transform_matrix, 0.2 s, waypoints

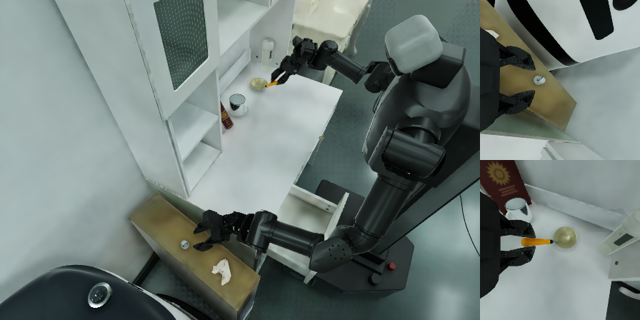R 592 -320 115, 49 11 -87, -76 -42 -49, 20. L 512 544 -9, 66 40 -64, 53 -85 1, 49. Camera 160 805 1118, 28 -50 -82, -87 -49 0
right matrix: 0.422 -0.765 0.487 0.592 -0.898 -0.424 0.114 -0.320 0.120 -0.485 -0.866 0.115; gripper: 0.020
left matrix: 0.540 0.528 0.655 0.512 0.341 -0.849 0.403 0.544 0.769 0.006 -0.639 -0.009; gripper: 0.049

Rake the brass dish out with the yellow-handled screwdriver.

right matrix: 0.501 -0.733 0.461 0.553 -0.856 -0.499 0.136 -0.308 0.130 -0.463 -0.877 0.113; gripper: 0.000
left matrix: 0.540 0.529 0.655 0.512 0.341 -0.849 0.404 0.544 0.769 0.006 -0.639 -0.009; gripper: 0.050
